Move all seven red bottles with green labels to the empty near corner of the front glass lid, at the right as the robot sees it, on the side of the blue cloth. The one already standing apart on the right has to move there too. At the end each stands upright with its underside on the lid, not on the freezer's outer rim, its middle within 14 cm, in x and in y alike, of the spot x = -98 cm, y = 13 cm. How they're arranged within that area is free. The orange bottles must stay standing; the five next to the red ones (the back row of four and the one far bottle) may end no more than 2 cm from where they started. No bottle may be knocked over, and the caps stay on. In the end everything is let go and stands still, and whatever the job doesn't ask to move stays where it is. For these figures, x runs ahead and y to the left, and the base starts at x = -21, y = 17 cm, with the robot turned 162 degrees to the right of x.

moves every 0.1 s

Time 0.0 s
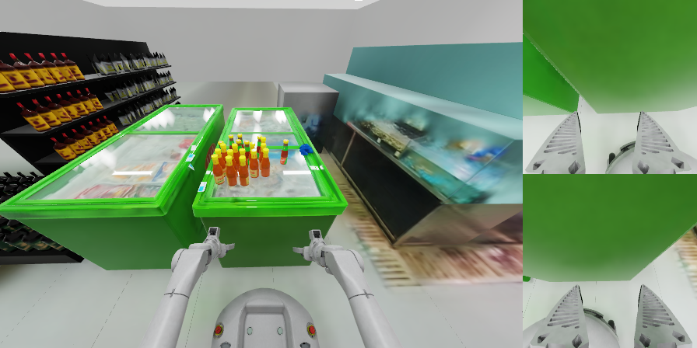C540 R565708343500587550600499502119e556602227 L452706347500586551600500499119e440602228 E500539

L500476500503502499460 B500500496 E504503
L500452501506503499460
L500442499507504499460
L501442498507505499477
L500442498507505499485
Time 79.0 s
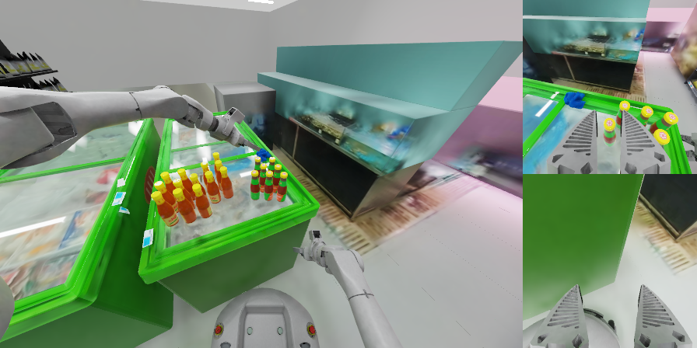C539 R561712346500587550600499501118e551606230 L493593418561564547561500421049e405512307 E500539

L469452476
L481470485
L493488495
L500499497
L501500496
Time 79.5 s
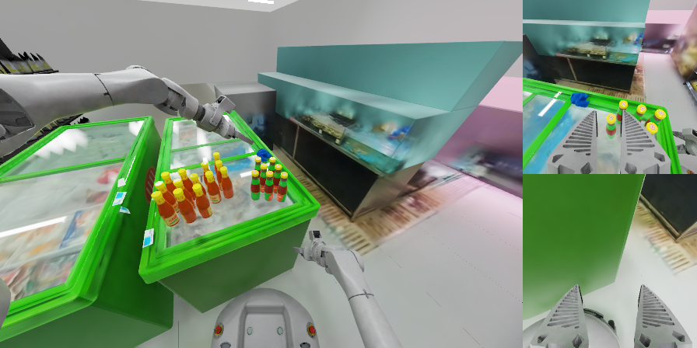C539 R561712346500587550600499501118e551606230 L486583414560564547562500421049e398507300 E500539

L501500497
L501500497
L501500498
hold
hold
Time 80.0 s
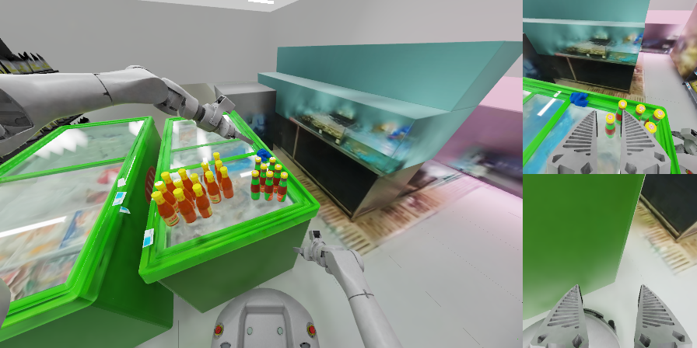C539 R561712346500587550600499501118e551606230 L487583413561564547562500421049e398507300 E500539

hold
hold
hold
hold
hold
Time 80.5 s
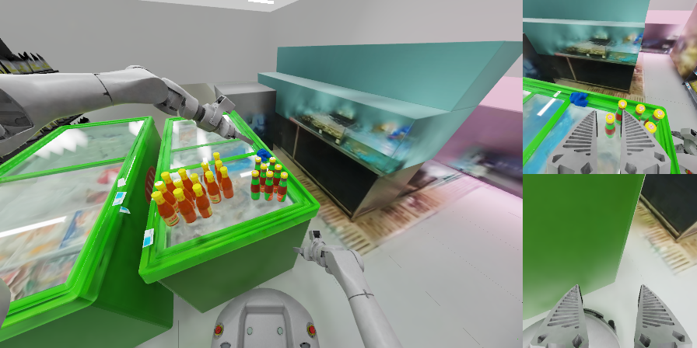C539 R561712346500587550600499501118e551606230 L487583413561564547561499421049e398507300 E500539

hold
hold
hold
hold
hold
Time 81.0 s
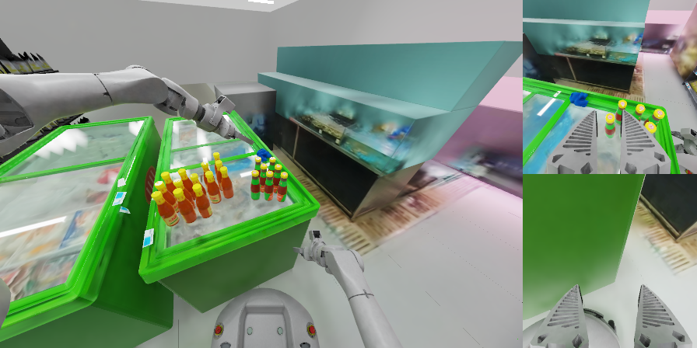C539 R561712346500587550600499501118e551606230 L487583413561564547561499421049e398507300 E500539

done
